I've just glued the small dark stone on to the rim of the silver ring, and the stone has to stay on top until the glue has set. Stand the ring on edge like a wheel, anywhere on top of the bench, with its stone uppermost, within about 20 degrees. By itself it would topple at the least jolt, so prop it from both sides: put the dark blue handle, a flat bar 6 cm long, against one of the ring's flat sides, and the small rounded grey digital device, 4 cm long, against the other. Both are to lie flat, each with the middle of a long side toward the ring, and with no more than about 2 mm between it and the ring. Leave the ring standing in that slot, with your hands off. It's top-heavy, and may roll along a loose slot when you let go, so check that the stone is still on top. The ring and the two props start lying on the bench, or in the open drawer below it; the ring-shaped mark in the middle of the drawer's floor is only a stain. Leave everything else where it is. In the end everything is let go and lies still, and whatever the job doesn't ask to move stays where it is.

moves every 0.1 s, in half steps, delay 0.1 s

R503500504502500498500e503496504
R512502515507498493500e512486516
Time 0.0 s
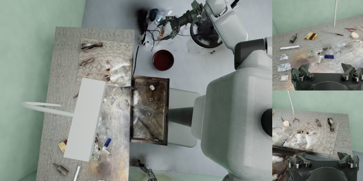C581 R531704369419557483481502598090e648683314 L496701174426558533541501591090e639660151

R526504527514494486500e525472535
R538502541523492479500e536454554
R545500552528488472500e544436571
R549494560534484467500e544418589
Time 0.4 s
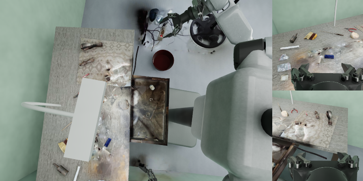C581 R537705374427567487477494597090e653676321 L496701174426558533541501591090e639660151

R545488566539480462500e540402602
R537480566543474460500e529386611
R522476560545468458500e512372619
R505474550544462456500e491364624
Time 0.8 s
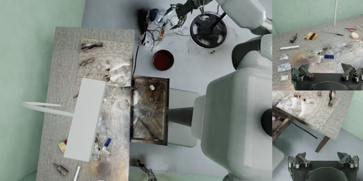C581 R546703387448585499460477589090e659657340 L496701174426558533541501591090e639660151

R485478536544456456500e465360626
R462484517543450458500e438364622
R444500491539444458500e411374615
R429516465533438459500e383390607
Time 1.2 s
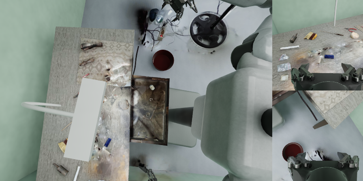C581 R543700395473595515429470563090e652632363 L496701174426558533541501591090e639660151

R421538436525434462500e362412596
R419560406520434467500e345438580
R425580379514434470500e337466563
R437596351506434471500e333496545
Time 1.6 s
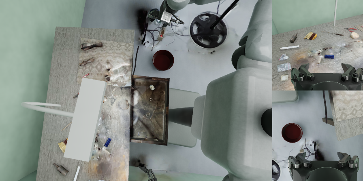C581 R529708384487596524404482522090e626616380 L496701174426558533541501591090e639660151

R454606329498436474500e336524528
R474608312491438477500e348546513
R493604303487442482500e364562496
R512596305484450484500e383574486
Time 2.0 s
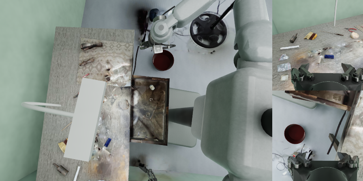C581 R521727352494598520402498480090e596620385 L496701174426558533541501591090e639660151

R528586308480456487500e400578477
R536570323480462489500e419578471
R541554343483470490500e437574468
R537540370485476492500e454564470
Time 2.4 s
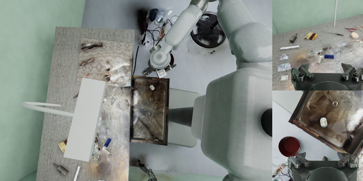C581 R525743318498600507412501453090e578634381 L496701174426558533541501591090e639660151

R531526403487482494500e468546476
R520514441492490497500e484526486
R506504473e493512495
R501500490
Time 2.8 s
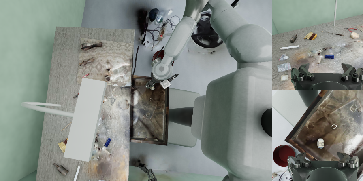C581 R531747302501600500417501444090e572642377 L496701174426558533541501591090e639660151

hold
hold
hold
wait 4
R500524500500500500460
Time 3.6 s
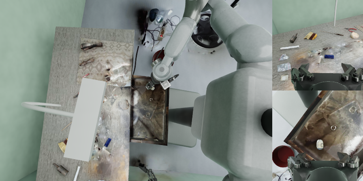C581 R531747301501600499417500444090e572643377 L496701174426558533541501591090e639660151

R502546500500500500460
R506580501500500498467
R508600501500500498486
R510594503
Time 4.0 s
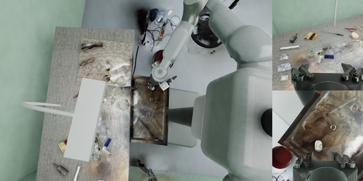C581 R529758301499600499417499444049e571646375 L496701174426558533541501591090e639660151

R510580501
R506556501
R506538501
R504518501
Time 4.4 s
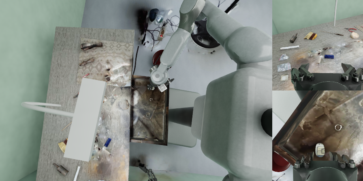C581 R530771301500600499417500444046e570652372 L496701174426558533541501591090e639660151

R502508502
R502504502
hold
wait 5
R500512502
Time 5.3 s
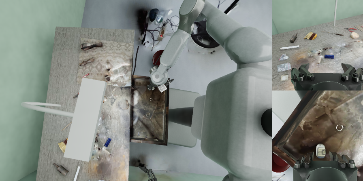C581 R531773301501600499417500444046e570653372 L496701174426558533541501591090e639660151

R500526502500502500500
R502528502
R504524499
R502518500
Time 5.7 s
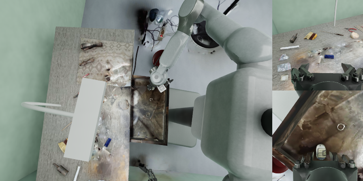C581 R531777301500600499417500445046e570655371 L496701174426558533541501591090e639660151

R502516500
R500510500
R500506500
hold
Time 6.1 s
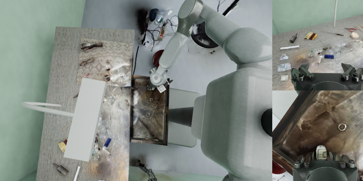C581 R531780301501600499417500445046e570656370 L496701174426558533541501591090e639660151

Re508508497
Re508508497
hold
hold
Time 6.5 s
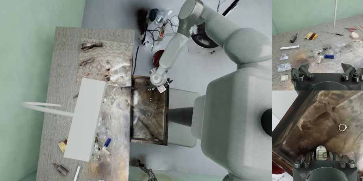C581 R531780301501600499417500445046e570657370 L496701174426558533541501591090e639660151

hold
R500500500502502500491
R500500500500502500491
R500500498500500500482
R500500500500500500482
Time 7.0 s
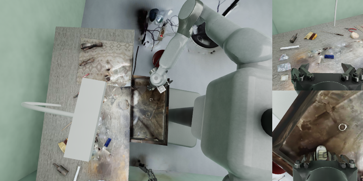C581 R531780301501600499416500445036e570657369 L496701174426558533541501591090e639660151

R500500500500500500483
R500500500500500500489
R500500500500500500491
R500500500500500500491
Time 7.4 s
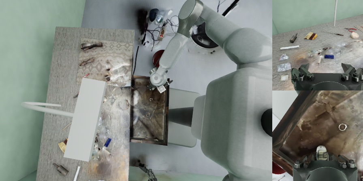C581 R531780301501600500416500445029e570657370 L496701174426558533541501591090e639660151

hold
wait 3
R498470500
R498442500
R489404495498496500490
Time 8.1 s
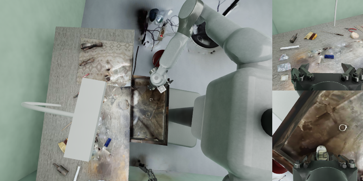C581 R532777301501600500417501445029e570655370 L496701174426558533541501591090e639660151

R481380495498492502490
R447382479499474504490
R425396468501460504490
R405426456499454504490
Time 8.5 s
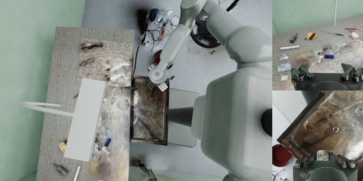C581 R527756299503600500425502434024e567648373 L496701174426558533541501591090e639660151

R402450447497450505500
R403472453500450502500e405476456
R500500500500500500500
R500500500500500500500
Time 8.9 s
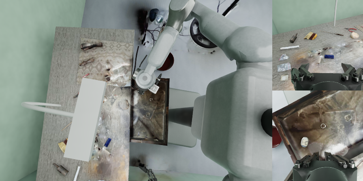C581 R511748291501600499447500415018e554645368 L496701174426558533541501591090e639660151

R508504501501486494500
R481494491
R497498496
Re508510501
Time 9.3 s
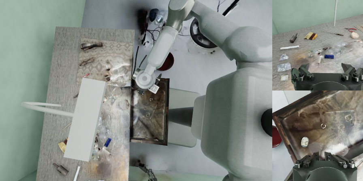C581 R512748291503600500449501414018e553644367 L496701174426558533541501591090e639660151

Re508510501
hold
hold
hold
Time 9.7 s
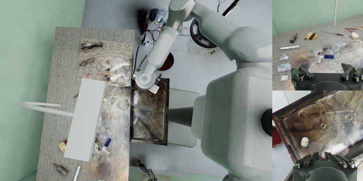C581 R512748291503600500449501414018e554646367 L496701174426558533541501591090e639660151

hold
R510522513505508509525
R519546524510514517525
R551578535515518522517
R561596544520522528500e526534496
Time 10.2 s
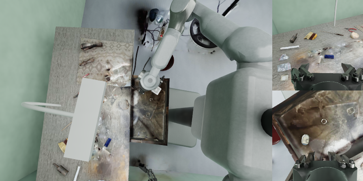C581 R512754295492600506442500418040e556648368 L496701174426558533541501591090e639660151

R568590537519518520500e516538488
R556576529516514516500
R535552517512510511500
R534540510509504505500
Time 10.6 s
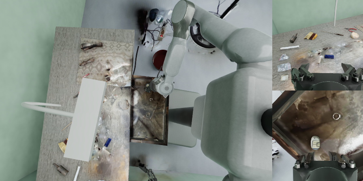C581 R520769303477595520432499427042e560655366 L496701174426558533541501591090e639660151

R512518502e515524494
R512510498e516514500
R504502499
hold
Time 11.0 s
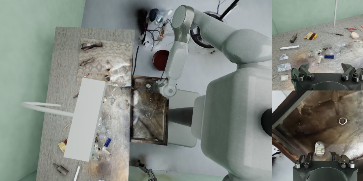C581 R523773303475594523431500428042e562659364 L496701174426558533541501591090e639660151

hold
hold
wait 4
R498512500
R498524502
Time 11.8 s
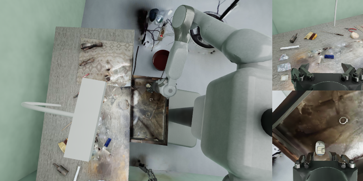C581 R523773304475594523431500428042e562660364 L496701174426558533541501591090e639660151

R500528500
R502524498e525524495
R501518496e530526496
R506516497
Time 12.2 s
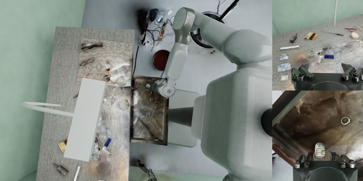C581 R522778304475594523431500427042e564662363 L496701174426558533541501591090e639660151

R504512501
R500508498
R497504496e514510498
R497502494e514510500
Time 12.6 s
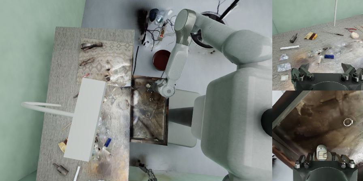C581 R523780305475594524431500428042e566664363 L496701174426558533541501591090e639660151

hold
hold
hold
R500500500500500500491
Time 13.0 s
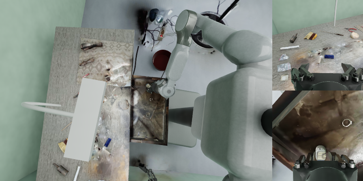C581 R523780304475594523431500428042e568666363 L496701174426558533541501591090e639660151

R500500500500500500491
R500500500500500500482
R500500500498500500482
R500500500498500500487
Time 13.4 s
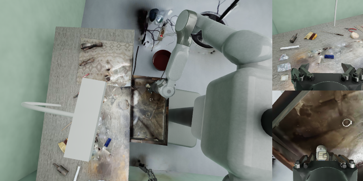C581 R523780304475594523431500428030e568666363 L496701174426558533541501591090e639660151

R500500500500500500489
R500500500500500498491
R500500498500500500491
hold
